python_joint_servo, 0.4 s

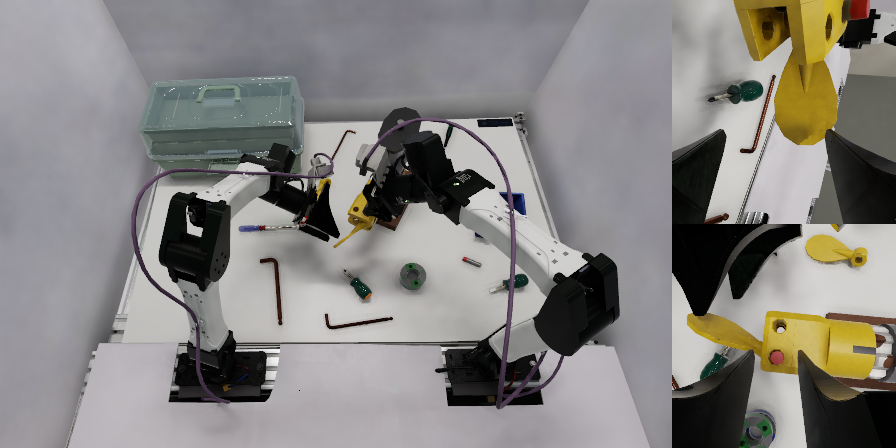R joints 32 84 73 -29 -28 -23, 303 -34 218, 32 75 -58, 92 -38 2, 34. L joints -19 112 81 -53 65 10, 273 53 140, -25 -87 -43, -38 -32 87, 81. Camera -167 25 946, 50 2 -87, -1 -100 -2
right.servo_j([0.554, 1.475, 1.272, -0.508, -0.493, -0.401])
right.gripper.move(0.034)
left.servo_j([-0.329, 1.948, 1.405, -0.931, 1.134, 0.182])
left.gripper.move(0.081)

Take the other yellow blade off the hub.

left.servo_j([-0.348, 1.897, 1.377, -0.877, 1.180, 0.093])
